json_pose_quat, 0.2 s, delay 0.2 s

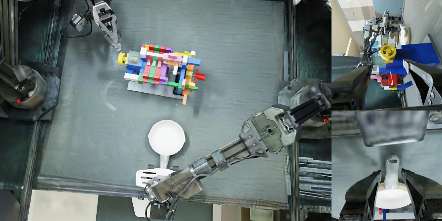R -231 -2 24, 26 -1 -97, 3 100 0, 36. L 142 169 130, -92 -40 -1, 2 -1 -100, 54. Camera -272 -11 1031, 23 1 -97, 7 -100 0
{"right": {"position": [-0.231, -0.002, 0.024], "rotation": [0.131, 0.016, 0.991, -0.002], "gripper": 0.036}, "left": {"position": [0.142, 0.169, 0.130], "rotation": [0.380, -0.395, -0.590, 0.592], "gripper": 0.054}}

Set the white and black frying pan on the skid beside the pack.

{"right": {"position": [-0.231, -0.001, 0.027], "rotation": [0.131, 0.017, 0.991, 0.000], "gripper": 0.000}, "left": {"position": [0.142, 0.169, 0.129], "rotation": [0.379, -0.396, -0.590, 0.593], "gripper": 0.055}}
